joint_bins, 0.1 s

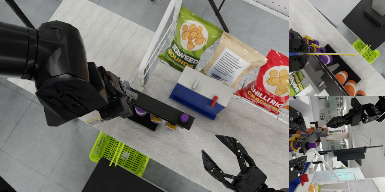R joints 3 -62 35 -106 -53 -28 41, 353 -104 224, 32 95 8, 95 -31 -9, 59. L joints 22 143 33 -131 -35 -41 -19, 331 137 268, 17 -17 -97, 70 72 -1, 4. Camera 208 27 975, 23 12 -96, 46 -89 0

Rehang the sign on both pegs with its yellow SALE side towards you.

128 128 128 128 128 128 128 163 122 128 119 121 151 145 110 0
